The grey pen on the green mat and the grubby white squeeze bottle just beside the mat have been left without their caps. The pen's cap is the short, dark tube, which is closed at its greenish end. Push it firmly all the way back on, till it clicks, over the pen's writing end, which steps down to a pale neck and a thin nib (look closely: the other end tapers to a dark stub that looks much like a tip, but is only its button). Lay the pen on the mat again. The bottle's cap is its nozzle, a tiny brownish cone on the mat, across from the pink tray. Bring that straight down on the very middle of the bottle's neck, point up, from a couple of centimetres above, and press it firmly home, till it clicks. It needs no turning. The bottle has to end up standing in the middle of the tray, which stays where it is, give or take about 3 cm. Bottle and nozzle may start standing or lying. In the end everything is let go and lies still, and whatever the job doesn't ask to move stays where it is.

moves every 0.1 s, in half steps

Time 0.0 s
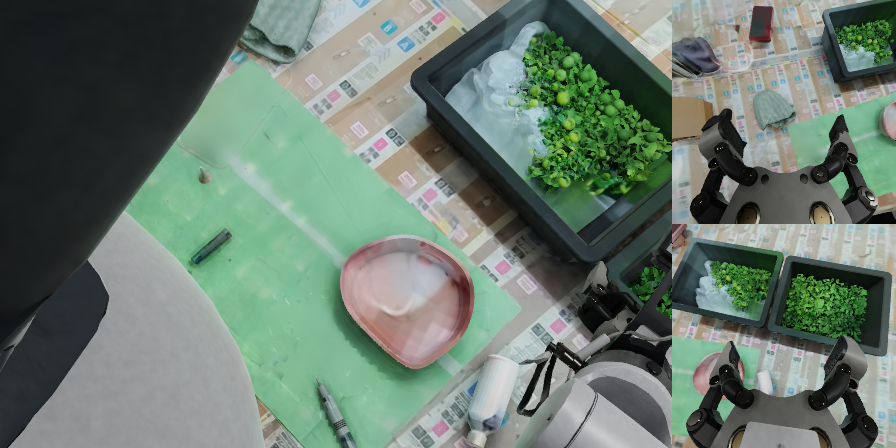C570 R579685296549561562578501437121e499677203 L476682401570561538548500412121e403673310

R474514492493490502460 L495504470496498507460
R447528486486480501460 L488506442491494513460
R444532484485478502465 L489506435491494513460
R441534484483478503460 L489510435492496512460e461496475
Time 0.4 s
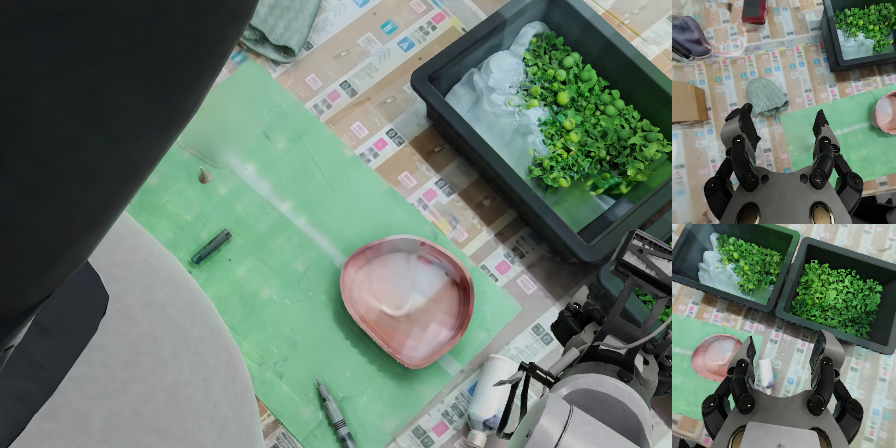C570 R570689294541566563585497448072e498676198 L474683391563568537551499414072e402673305

R440534482482476502460 L488514431491494513460e450492478
R443530485485478502471 L486516435492496514471
R443530482485478502489 L489518435491498513487
R437534480485476502500 L489522432488496513500e463490482
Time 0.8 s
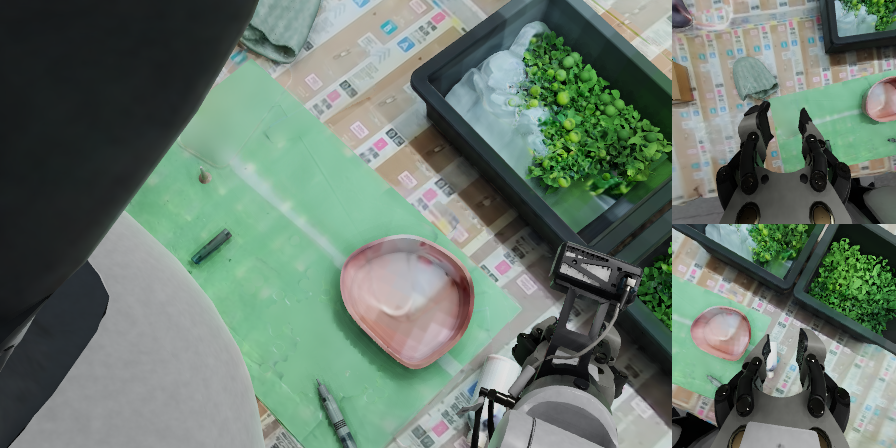C570 R559695291531573561592492462037e498674192 L471687378555576534555498416037e395672300

R443532482485478502500 L491522439491496513500e454488490
R443534482485478502500e516484463 L488526440492498514500
R437534483483476501500e521482462 L488530434491496513500
R443532482483478501500 L491528439492496512500e467488483
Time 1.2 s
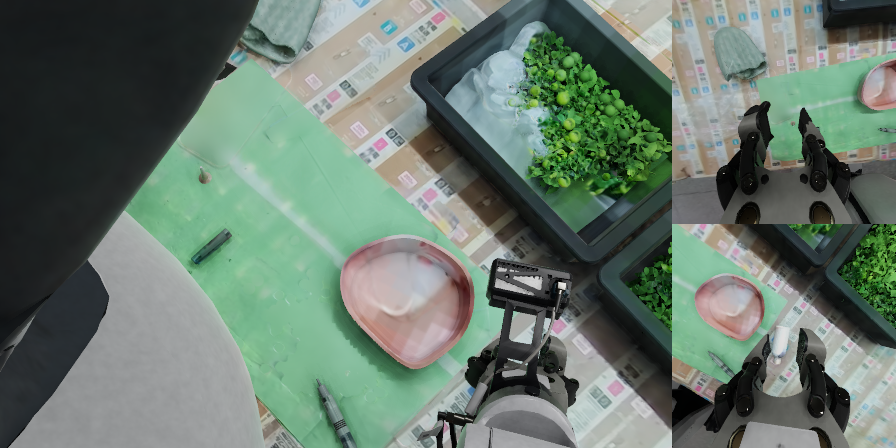C570 R547701288521580556597490478037e499671185 L469692367546583531558498419037e389670296

R443530482485478502500 L491532439490496510500e461486492
R438532481483476503500 L486536438491496513500
R443532482483478503500e525486479 L489534444492496512500
R444530484485478502500e530486479 L492536444492496512500
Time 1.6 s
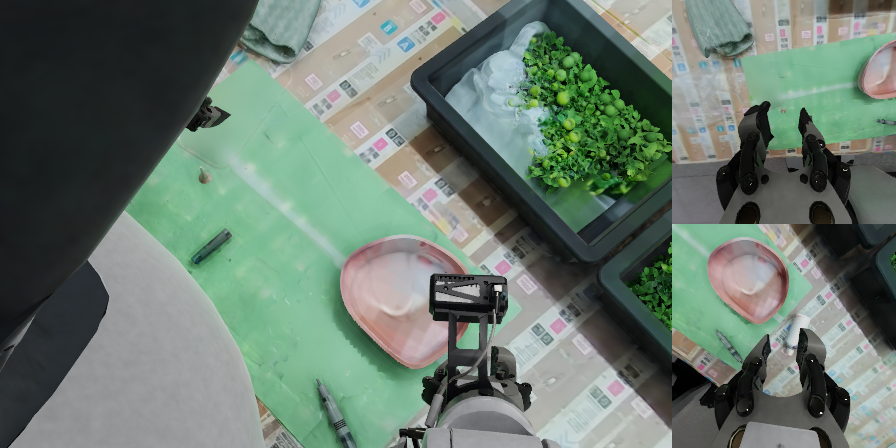C570 R536707284511586550599491494037e502669181 L466699356538588528561499421037e384668293

R441532481483474501500 L489542441489496512500e477488487
R444528484486476501500 L491538442490496510500e476488491
R446528485486478501500 L487544447492498512500
R441532481482476502500e530494497 L489548444492496512500
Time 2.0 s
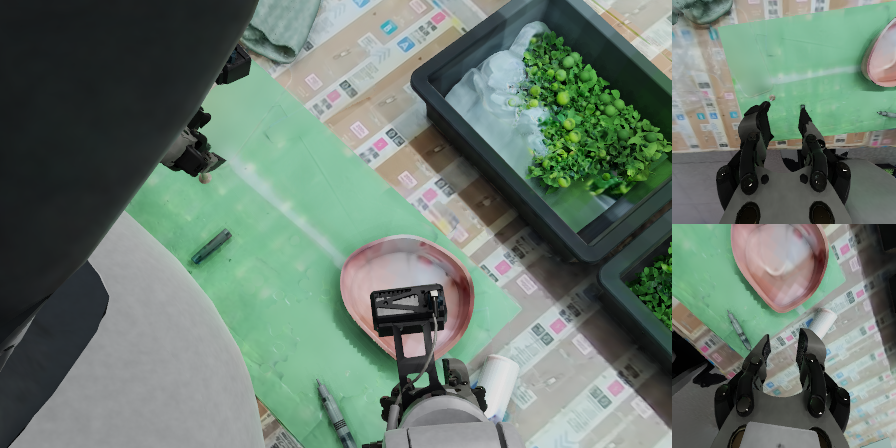C570 R524713281503591541599492512037e505668180 L464707345530592524564500423037e381666290

R446530482485478502500e535494500 L490546449492496512500
R448530482484478499500 L491546448490496510500
R446532482483478501500 L490548449492496509500
R447528486485478502500 L491544451492496509500
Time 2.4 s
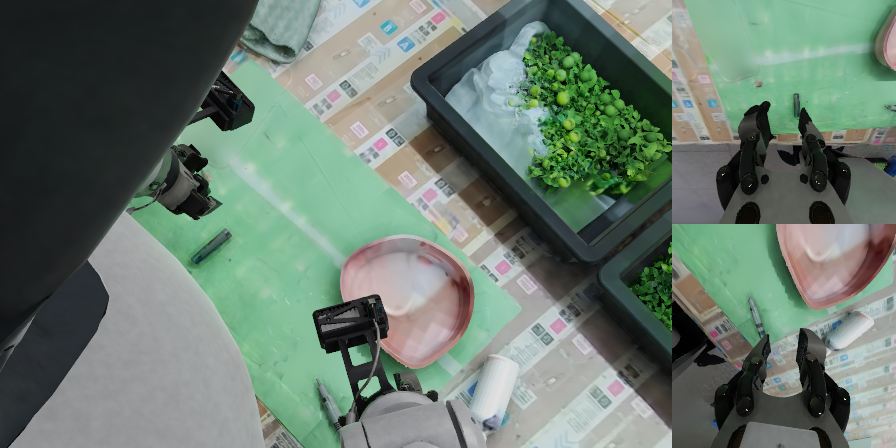C570 R513719277496595530596495528037e509667180 L462716336523595520566500425037e381664285

R470514494493488502500e529498507 L495526470495498506500
R476512497494490500500e536494506 L498522476496498504500
R478514491493488499500 L495524476496498504500
R476514491492490500500 L495524473496498504500
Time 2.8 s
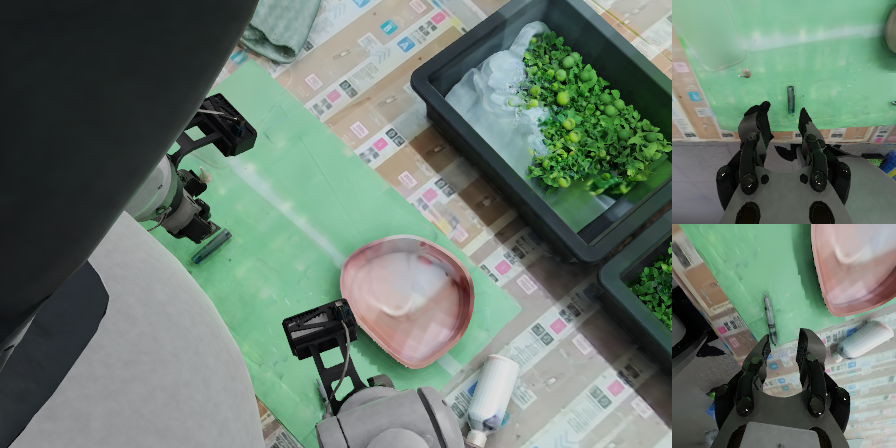C570 R507722275493597525594497535037e513667182 L461720331519597518567500426037e381664283

R480512492494492500500 L495520482496498504500
R483508498497492500500e527496509 L498516485
R486508498497494500500e536494509 L498512487e509498478
R493506496496494499500 L498510487499498501500e512496475
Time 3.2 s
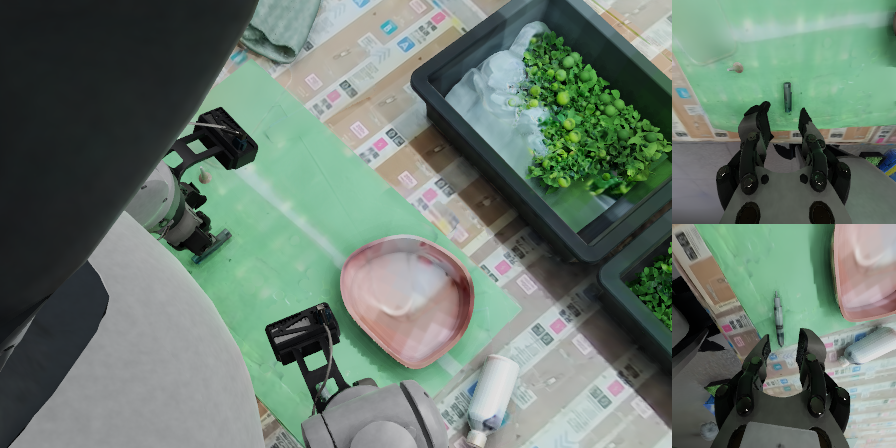C570 R504724275492597522592498539037e517667183 L461723328518597516567500426037e381663280

R490506496496494499500 L495512487
R490506496497494500500 L497512492499498504500
R489506498497496500500e527494509 L497512489
R493504499e527494509 L501506493
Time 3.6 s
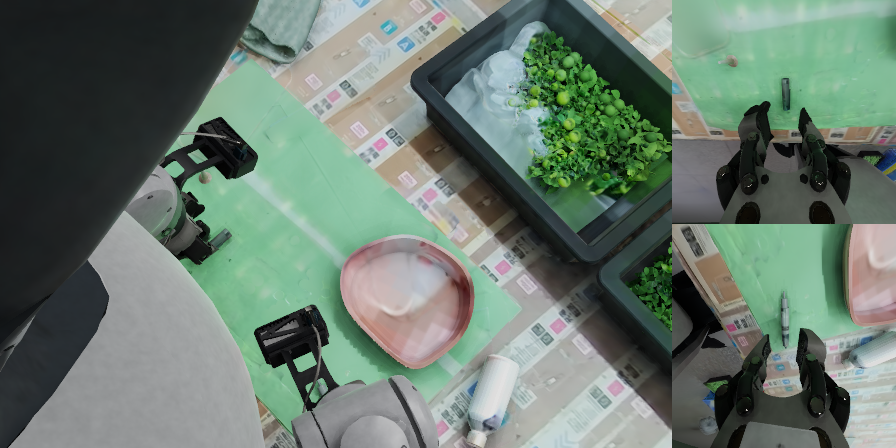C570 R502725274491598520591500542037e519667185 L460725326515598516568501427037e382663278

Le507500490
Le507500490
hold
hold
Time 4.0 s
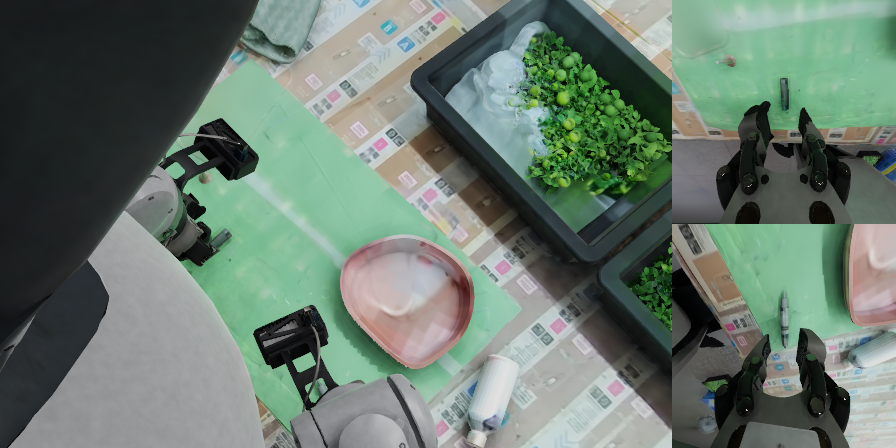C570 R502725274492598519591499542037e520666185 L460725326515598516568501427037e383663277

hold
R501518499500498500500 L497520497
R503532497 L498534496
R504532493497498500500 L497534492
R501528493e518492501 L498526496
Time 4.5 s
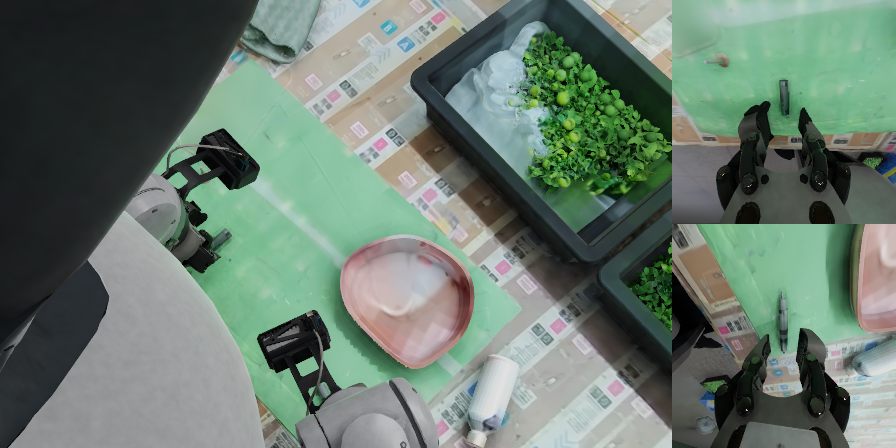C570 R502730274491598519590500543037e521666185 L460730325515598516568501426037e383662277

R498524496e523492502 L499522499
R504520498 L499518499e509500487
R503516500 L501516499e511500485
R503510500 L500510497
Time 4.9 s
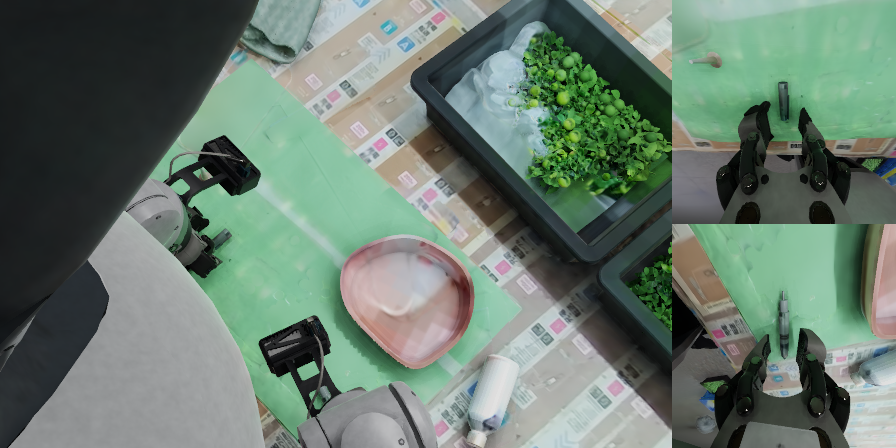C570 R502734273491598518590500543037e523665185 L460734325515598516568501427037e384662275

R500508500 L499510499
R500510500e513494501 L500510500
R499512499e516494504 L500512500
R503510500 L500508500
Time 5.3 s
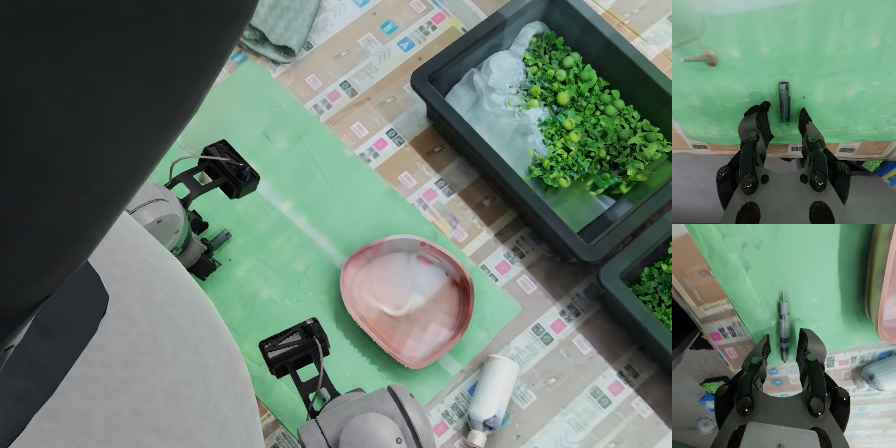C570 R502736273491598519590500543037e525665186 L460736325515598516568501427037e384662275

R500508500 L503506500
R500504500501498499463 L503502500499500499463e510500493
R499500501503498500463 L503500500499500499463e510500493
R500500500500500500477 L501500501500500500476
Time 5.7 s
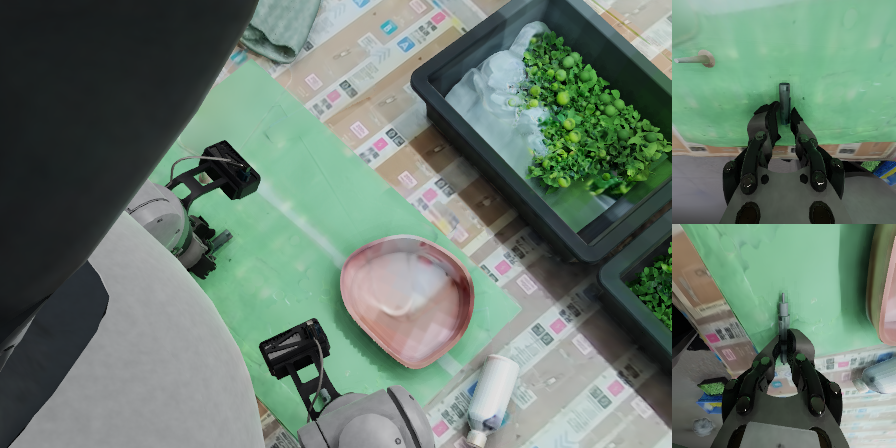C570 R503737273491598519590499544007e525665186 L460737325515598515568501427013e385662274

R499500499500500500493 L501500501500500500488
R499500499500500500494 L501500501500500500488
R500500500500500500494 L501500501500500500488
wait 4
R500476503503492500494 L501476499494504497490
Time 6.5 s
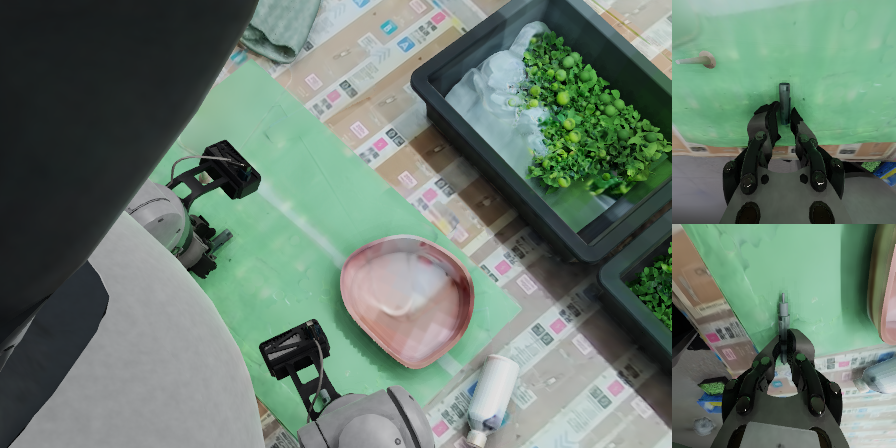C570 R502736273491598519589499545007e526664186 L460736325515598514568500426013e385663275

R500452506507486498494 L503454497486508495490
R506448520511478494494 L507446501481510491490
R511454529512474492494 L510450504480512489490
R513464542515470492494 L513460501475512488490
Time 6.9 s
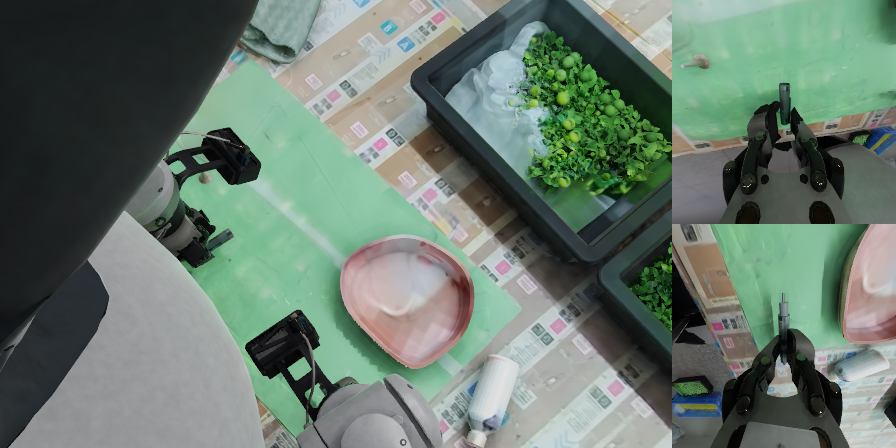C570 R503727278491596525581492559007e529663187 L461727322522598496560483422013e384664280

R515472552515468492494e538492530 L517468499474514487490
R515478557515466492494e538492535 L518474501473514488490
R518480560517466491494 L509482503476520491490e454496643
R519480562517468491494 L513482498474518490490
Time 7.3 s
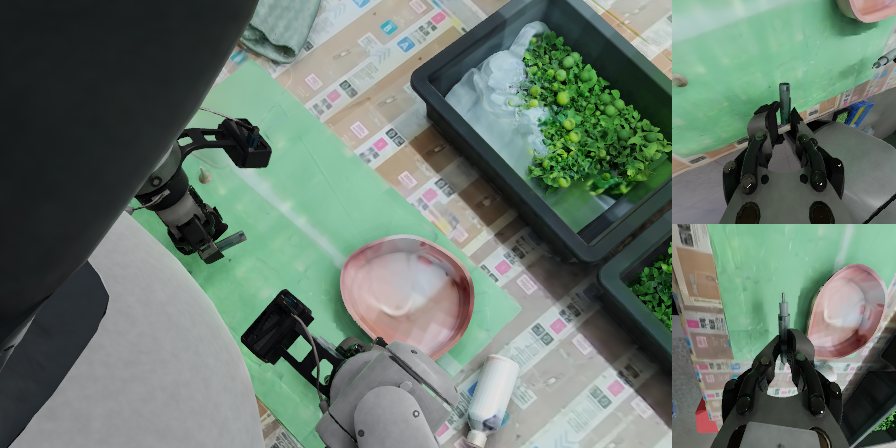C570 R506722289489594533563481575007e535662193 L465722320529591472549461422013e378665303

R516480562515466492494 L514482497473516488490
R515480563515466492494 L517482497473516488490e499492581
R517480564518468492494 L517482497471516490490e502488583
R515480563518468492494 L515482495471518490490
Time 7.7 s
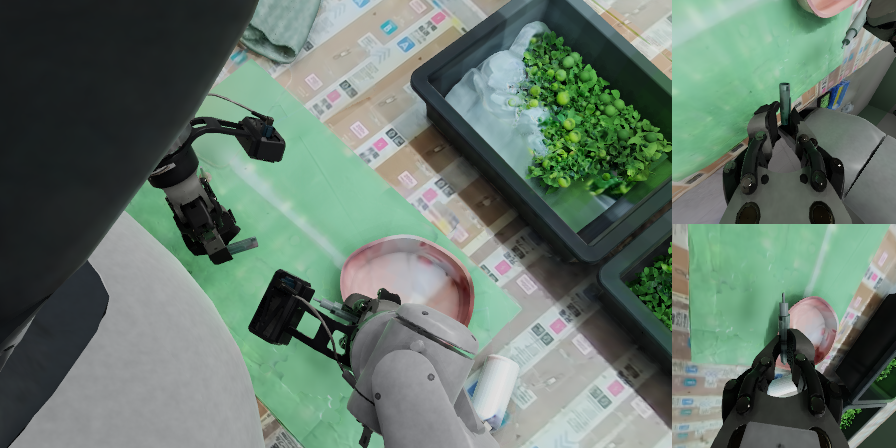C570 R508718301484590541542468585007e540661200 L469717318532580449535440428013e378664317

R515480560515466492494e546472545 L517482494471518490490
R515480560515468492494e553466549 L515484492474516490490e515488563
R523482551512472490494 L513486495477514492490e514486559
R518490536510480493494 L508492497483510495490
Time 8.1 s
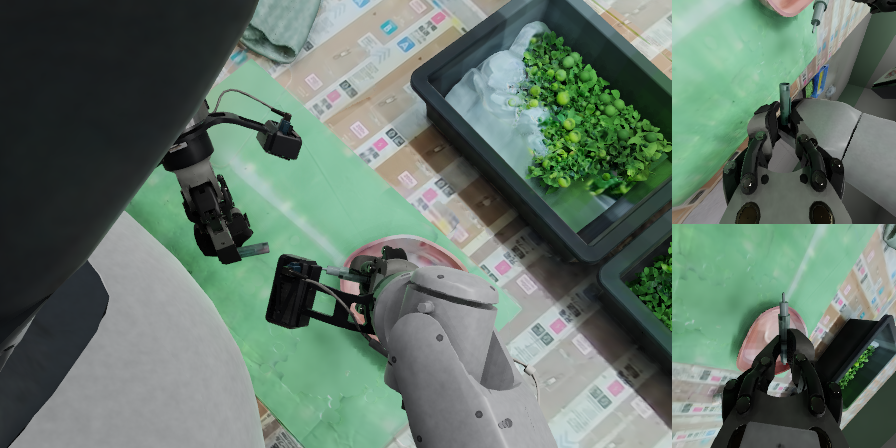C570 R511715312479586546521458588007e547656208 L472714316532566432523425438013e382662328

R507490531510480495494 L510492498484510494490
R501492525507480495494e536462528 L511492494481510494490e518490539
R502492524507484495494e539456531 L510494498486508495490e517488540
R508492518507486495494 L506498500490508496490
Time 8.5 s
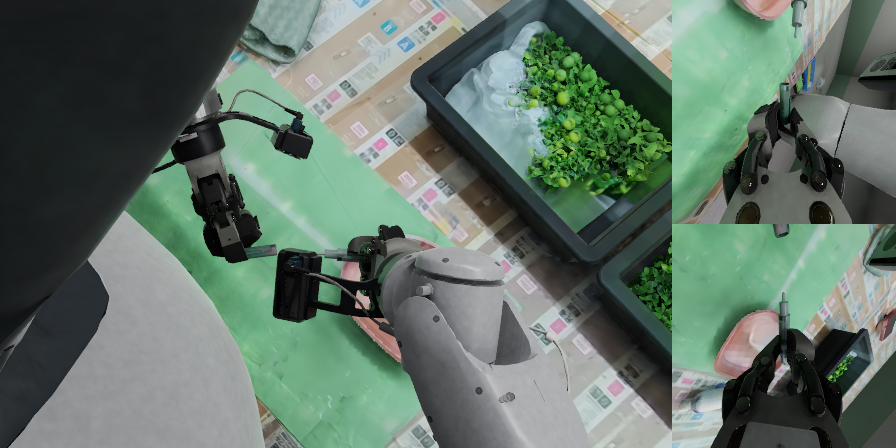C570 R511713317475584548509453588007e552651213 L474712316530557423516418445013e386661334

R509498508504492496494 L504498498493504499490
R500498506503492497494 L508498497491504497490e511488529
R495498506506488497494e523468516 L511498497488506495490e517484538
R493498507507486495494e526462519 L509502503489508498490
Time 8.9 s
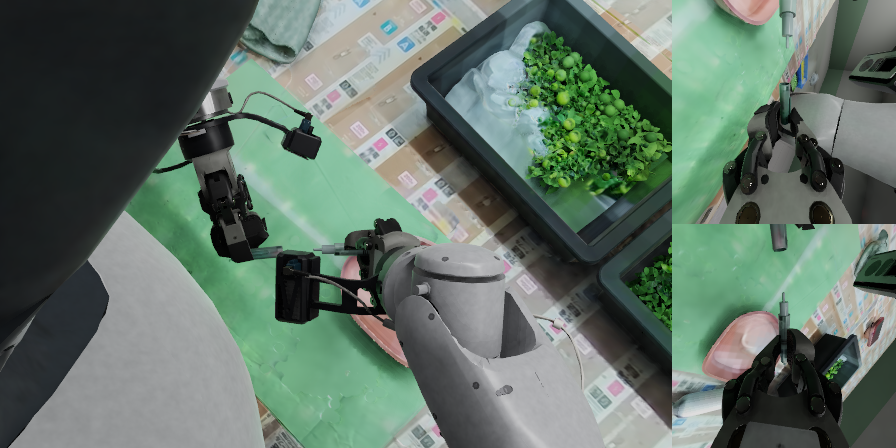C570 R510713319473583549502449586007e555647215 L476711315528550418511413451013e389659339

R500498506505484494494 L511500500489508498490
R497498506506486497494 L513498498488506495490
R500498503504494498494 L507500498494504497490e511490521
Le502490515
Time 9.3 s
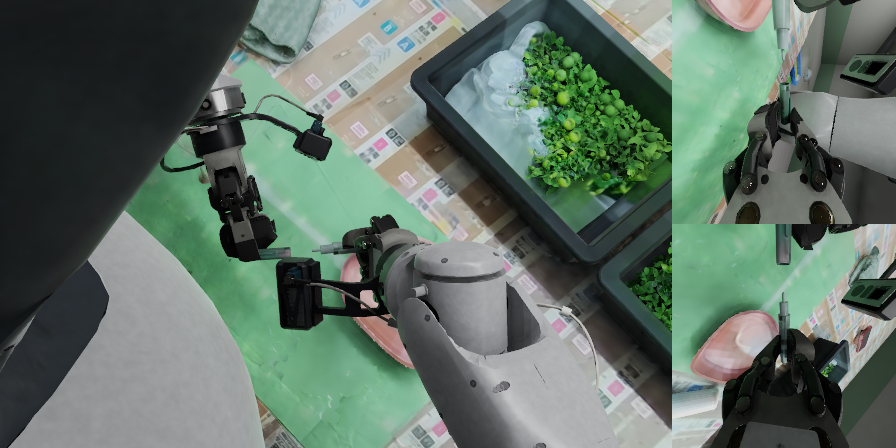C570 R509712320471582550494446584007e557644217 L478711315527544414507410456013e393659342

Re504492504
Re506492505
hold
hold
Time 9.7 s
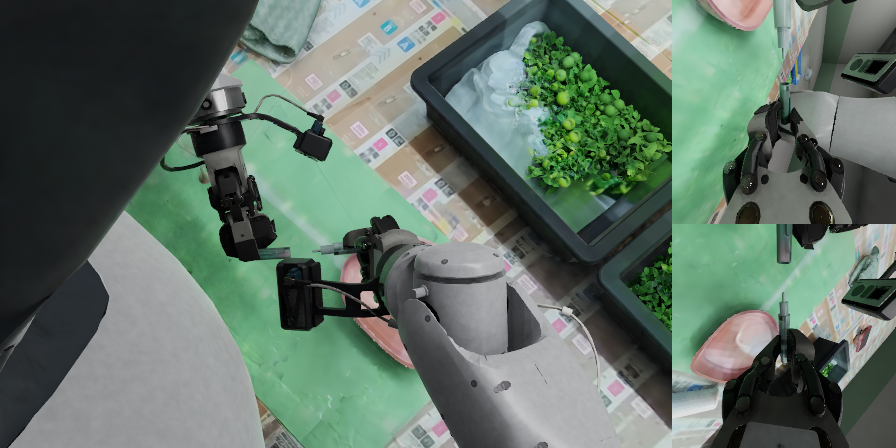C570 R509712319471582550494446584007e557643217 L478711315526545414507411456013e393659342

hold
hold
hold
R499502501 L500498500
R497502500 L503498500
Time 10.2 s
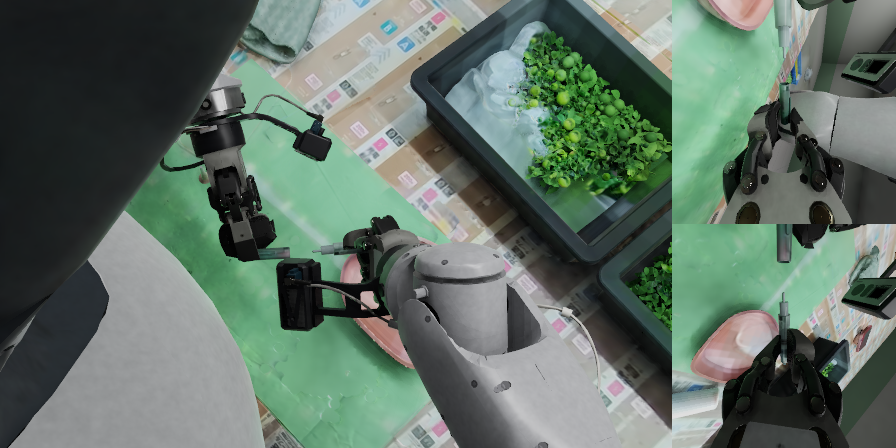C570 R509712319471582550494446584007e558643217 L478711315526545414508411456013e393658343

R490502499 L510498501
R483500501e505490513 L516498501e510480531
R474500498e506490517 L518500501e513476536
R482500499 L516500504
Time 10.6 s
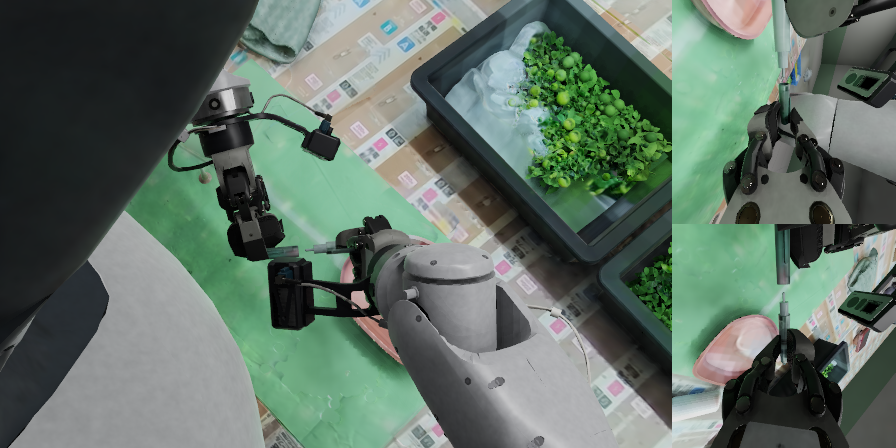C570 R507712320472582550495446584007e558642219 L481711315526544414508411456013e395656347

R480500498 L517500502
R479500497 L517498502
R479502497 L514500499e514480526
R480502495e502494513 L513500501e514476532
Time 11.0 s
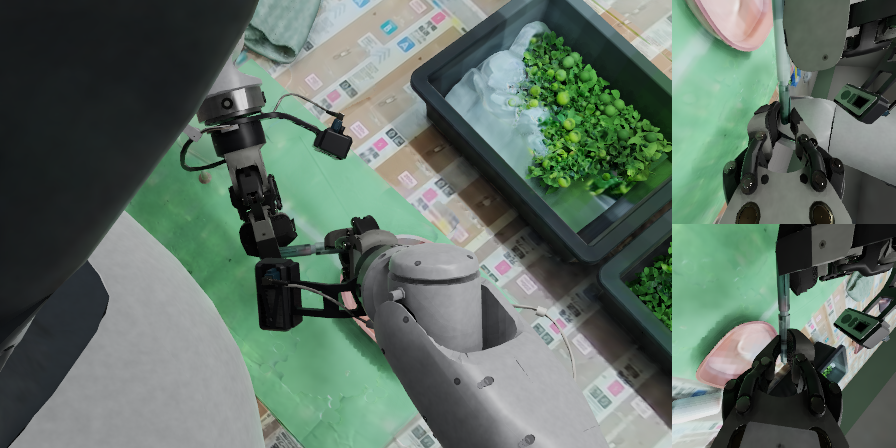C570 R504712319471581550495446584007e558642220 L484711315527544414508410456013e398655349

R484502496e503492514 L509500503
R486502498 L513498501
R480500498 L516496501
R474500495 L518496501e515484519
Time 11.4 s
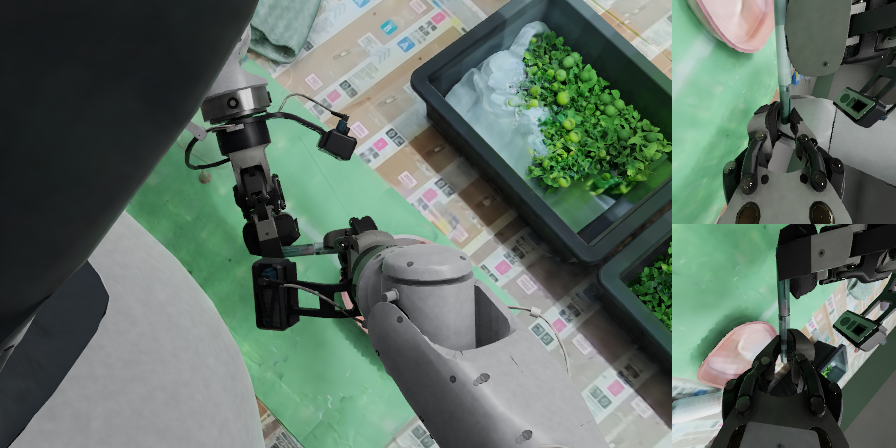C570 R504713319474582551495446584007e558641221 L485712316525545414508411456013e400653352

R469500496 L521494501e516480523
R463498496499496504494 L520494502
R460496496499496507494e499498516 L524492503
R454496493499494507494e501496514 L528490502
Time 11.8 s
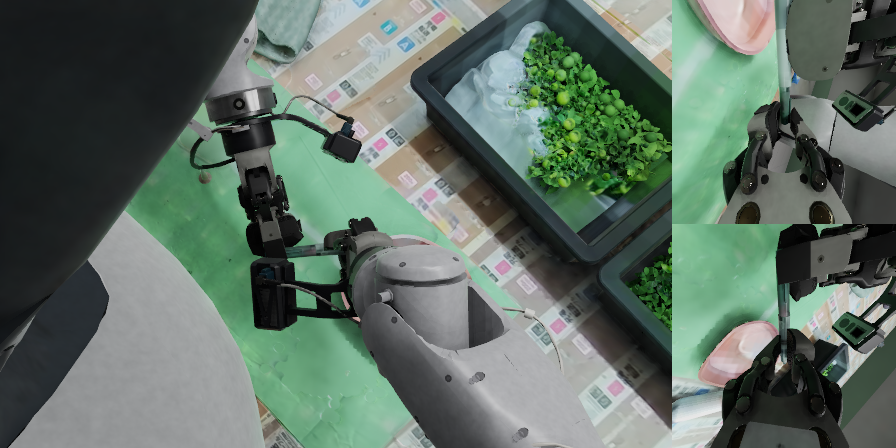C570 R505713319476583551495447585007e558641222 L486713316524545414509411455013e402651354

R452494493499494507494 L531490502498496496490e517490513
R500500500500500500494 L500500500500500500490
R500500500500500500493 L500500500
hold
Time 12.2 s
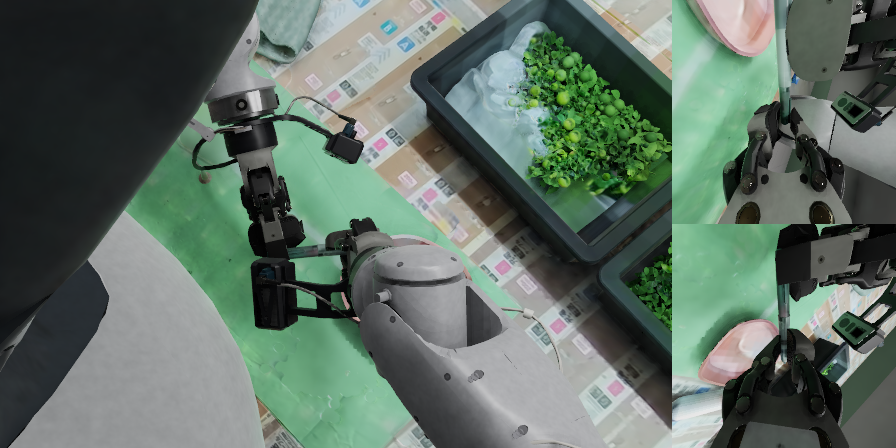C570 R505713319477583551495447585007e559641222 L486713316524545414509411456013e403650356

R496500499
R500500500 L499500499
R504500501 L493500499e494498500
L494500500
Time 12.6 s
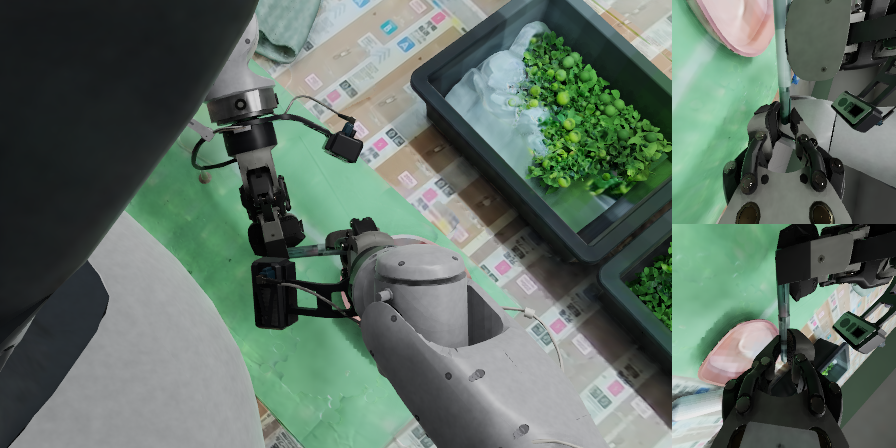C570 R505713319477583551495447585007e559640222 L486713316524545414508411455013e402649356

R504502498 L496500499
R504502498 L496502499
R504502498 L496502499
R504502498 L496502499
R504502498 L496502499
R506502500 L496502499
R504500501
R504500501
R504500501
R504500501 L496500502499500501514
L496498504499500501514
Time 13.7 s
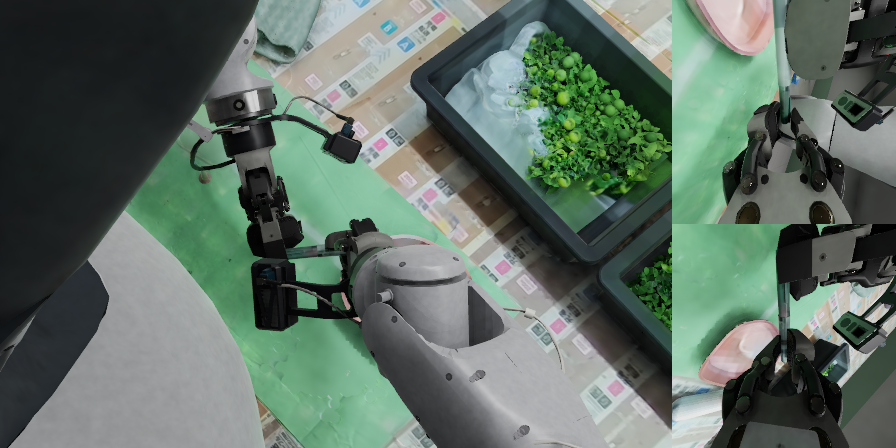C570 R505714319477583550495447585007e559640222 L485713316524545414509411456018e402649356

R503502500 L491496513500500500526
R496500502 L491490519501500499517
R484506496493504502494 L484488529508498497508e480468522
R473512494486508503494 L483488533514496494500e468460525
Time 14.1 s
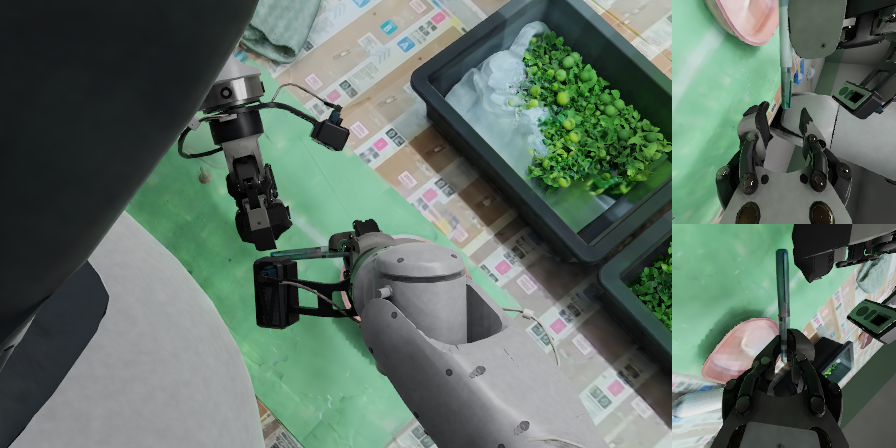C570 R505715319479585548497450587007e558641224 L482712320525548416508412452039e398646358

R450520489479512505494 L479496538525496491500
R440526485473516505494e475524553 L479502535531494488500
R427528482468516508494e468526563 L476504532532492486495
R430530484468516505494 L474508534535492486495
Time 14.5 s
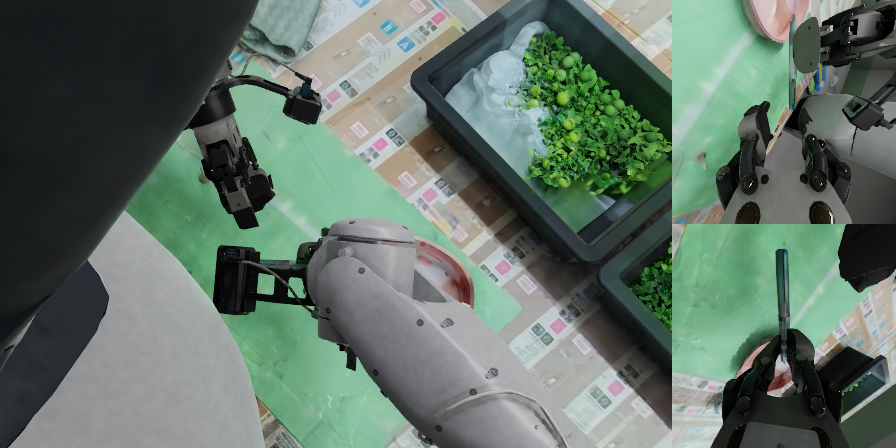C570 R495720315481593532510470595007e553646233 L477713328534563430504425434036e388637360

R427530487469518507494 L476508532536492487500
R424530484468518508494 L477506531536492487500
R432532486469516507494 L477506531535492486500
R437534488473516505494 L476508532535492486500
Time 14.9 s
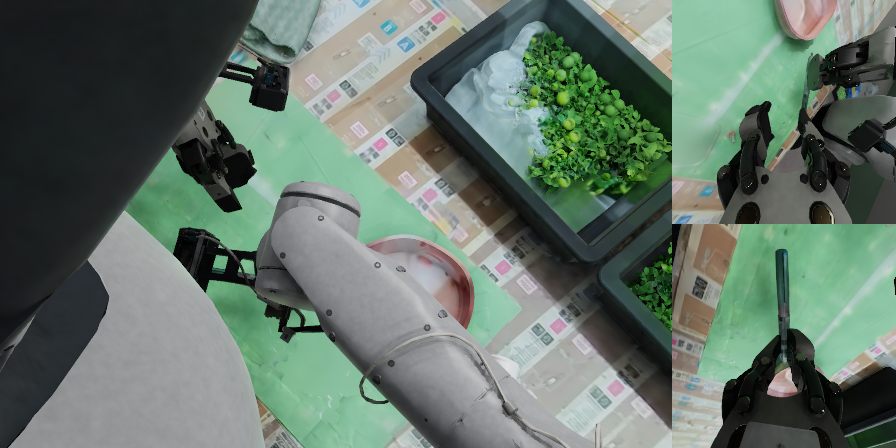C570 R483727311481597513524492597007e544652243 L472716336544576452501445416034e377628360

R453540492482512505494 L476508532535492486500
R466544493489506503494 L476508529533492487500
R481540494493502502494 L476508529533492487500
R487530496 L473510529536492487500
